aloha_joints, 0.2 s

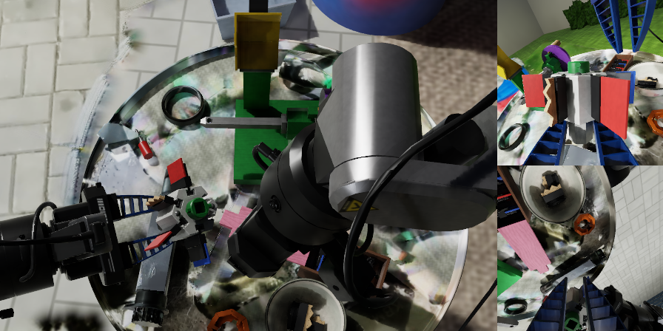R joints -89 -46 63 -111 85 -75 -59, 295 44 170, -8 31 -95, -80 55 24, 21. L joints -25 83 -57 -107 8 -34 61, 347 138 121, 35 -90 -26, -92 -29 -26, 30. Camera 126 34 797, 41 1 -91, 3 -100 0
[-0.434, 1.457, -0.990, -1.872, 0.136, -0.587, 1.069, 0.29, -1.560, -0.799, 1.107, -1.934, 1.477, -1.304, -1.025, 0.21]

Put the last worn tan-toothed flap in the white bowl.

[-0.434, 1.457, -0.990, -1.872, 0.136, -0.587, 1.069, 0.00, -1.686, -0.741, 1.153, -1.823, 1.428, -1.294, -1.186, 0.21]
